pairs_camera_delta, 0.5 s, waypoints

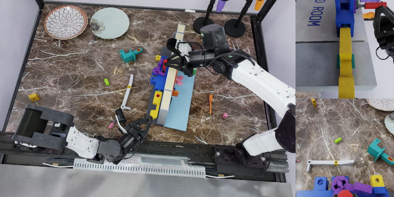R 73 -130 813, -85 1 53, 22 -90 38, 12. L 6 76 815, 68 -67 29, 1 -38 -92, 16. Camera 926, 2 -39 -92

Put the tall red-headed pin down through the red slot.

R: grip=-12 | L: position x=+2 y=-9 z=+4 rotation rx=+0.1 ry=-0.4 rz=+0.2 grip=-16
